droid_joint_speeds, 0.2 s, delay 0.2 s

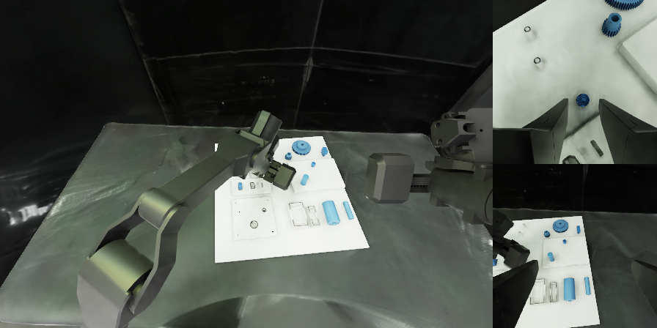R joints 0 70 75 -45 -1 -1, 353 -248 280, 76 1 -65, 2 -100 0, 86. L joints -30 138 117 -37 0 0, 510 -46 41, 45 -26 -86, -50 -86 0, 28. Camera 153 -3 551, 59 2 -81, 2 -100 -1

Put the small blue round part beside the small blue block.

[0.00, 0.00, 0.00, 0.00, 0.00, 0.00, 0.00, 0.00, 0.06, 0.04, 0.01, 0.00, 0.00, 0.68]
